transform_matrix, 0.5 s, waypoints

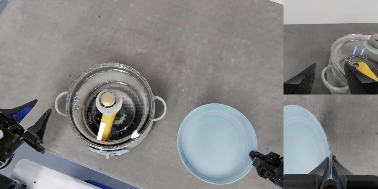R 309 -280 170, 35 47 -81, 1 -86 -50, 3. L 240 253 193, 93 -25 -25, -24 -97 8, 43. Camera 204 -27 806, 24 9 -97, 33 -94 0
right matrix: 0.936 0.009 0.352 0.309 -0.170 -0.864 0.474 -0.280 0.308 -0.503 -0.807 0.170; gripper: 0.003
left matrix: 0.265 -0.236 0.935 0.240 0.015 -0.969 -0.248 0.253 0.964 0.080 -0.254 0.193; gripper: 0.043

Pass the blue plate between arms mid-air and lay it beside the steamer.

right matrix: 0.939 -0.017 0.344 0.310 -0.186 -0.866 0.464 -0.154 0.290 -0.500 -0.816 0.242; gripper: 0.000
left matrix: 0.678 -0.165 0.717 0.266 0.127 -0.934 -0.334 0.198 0.724 0.317 -0.612 0.239; gripper: 0.035
